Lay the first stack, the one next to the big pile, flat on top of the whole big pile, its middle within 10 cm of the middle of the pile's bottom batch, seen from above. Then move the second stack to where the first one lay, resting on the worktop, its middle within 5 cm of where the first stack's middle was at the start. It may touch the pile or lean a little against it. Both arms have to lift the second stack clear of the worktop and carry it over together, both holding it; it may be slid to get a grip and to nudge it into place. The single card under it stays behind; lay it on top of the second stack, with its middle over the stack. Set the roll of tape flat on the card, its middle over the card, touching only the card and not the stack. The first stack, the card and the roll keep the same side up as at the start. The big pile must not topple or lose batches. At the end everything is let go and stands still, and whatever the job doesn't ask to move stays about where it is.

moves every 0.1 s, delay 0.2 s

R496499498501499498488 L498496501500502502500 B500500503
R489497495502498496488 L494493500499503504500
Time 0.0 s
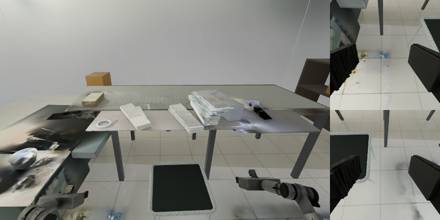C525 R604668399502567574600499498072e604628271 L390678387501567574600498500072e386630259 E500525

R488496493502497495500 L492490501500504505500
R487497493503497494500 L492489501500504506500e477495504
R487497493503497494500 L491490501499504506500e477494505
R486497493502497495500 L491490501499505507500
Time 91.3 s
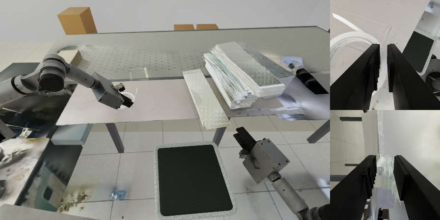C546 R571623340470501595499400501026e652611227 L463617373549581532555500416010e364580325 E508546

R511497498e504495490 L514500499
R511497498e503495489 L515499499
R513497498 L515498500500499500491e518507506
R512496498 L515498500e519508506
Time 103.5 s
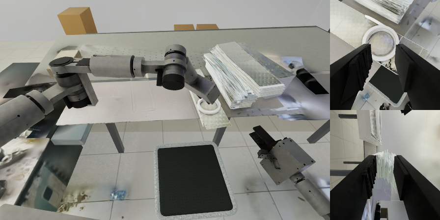C546 R583619337469500595499400500026e643609205 L541606368544581538565500424032e437554338 E508546

L498498500
L498499500
L497498499
L496498499
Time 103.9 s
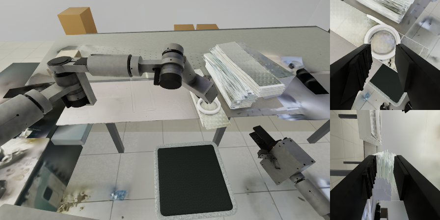C546 R583619337469500595499400500026e643609205 L539605368544581538565500424032e435554339 E508546

L496498500
L496499500
L496499500
L497498500
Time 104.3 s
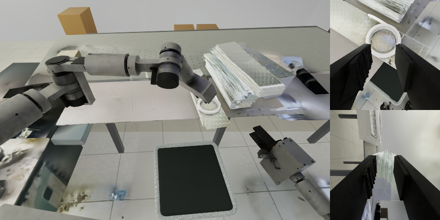C546 R583619337469500595499400500026e643609205 L538605368544581538565500424032e434554340 E508546

L497498500
L497498500
L498499499
hold
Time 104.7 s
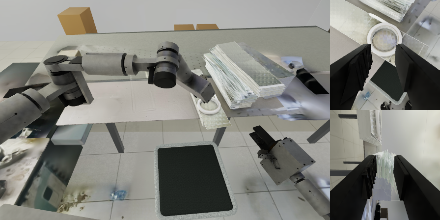C546 R583619337469500595499400500026e643609205 L536604368544581538565500424032e433554340 E508546

hold
hold
hold
hold
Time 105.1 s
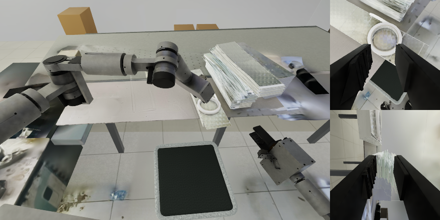C546 R583619337469500595499400500026e643609205 L536604367544581538565500424032e432554340 E508546

hold
hold
hold
hold
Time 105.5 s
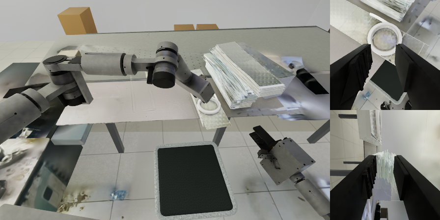C546 R583619337469500595499400500026e643609205 L536604367544581538565500424032e432554340 E508546

hold
hold
hold
hold
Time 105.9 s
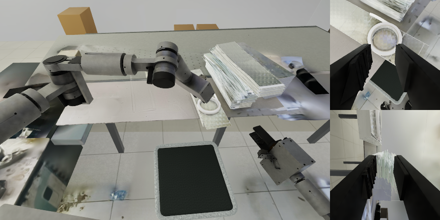C546 R583619337469500595499400500026e643609205 L536604367544581538565500424032e432554340 E508546

hold
hold
hold
hold
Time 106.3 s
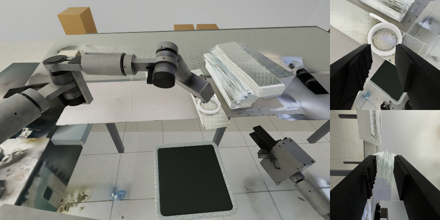C546 R583619337469500595499400500026e643609205 L536604367544581538565500424032e432554340 E508546

done
